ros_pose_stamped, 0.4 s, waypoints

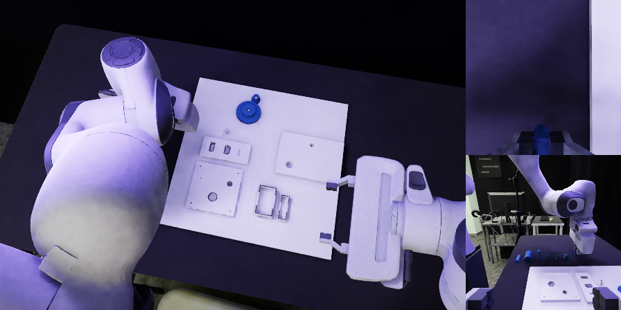R 449 -185 210, -1 95 -31, 100 1 0, 77. L 599 197 52, 0 1 -100, 1 -100 -1, 11. Camera 305 -50 807, 33 7 -94, 22 -98 0
right_pose: {position: {x: 0.4486, y: -0.1850, z: 0.2102}, orientation: {x: -0.567, y: -0.575, z: -0.413, w: 0.420}}
right_gripper: {position: 0.0774}
left_pose: {position: {x: 0.5995, y: 0.1965, z: 0.0522}, orientation: {x: -1.000, y: -0.007, z: -0.002, w: 0.005}}
left_gripper: {position: 0.0115}

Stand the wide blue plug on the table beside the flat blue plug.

right_pose: {position: {x: 0.4486, y: -0.1850, z: 0.2101}, orientation: {x: -0.568, y: -0.575, z: -0.413, w: 0.420}}
right_gripper: {position: 0.0779}
left_pose: {position: {x: 0.5971, y: 0.2000, z: 0.0382}, orientation: {x: -1.000, y: -0.006, z: -0.001, w: -0.001}}
left_gripper: {position: 0.0000}
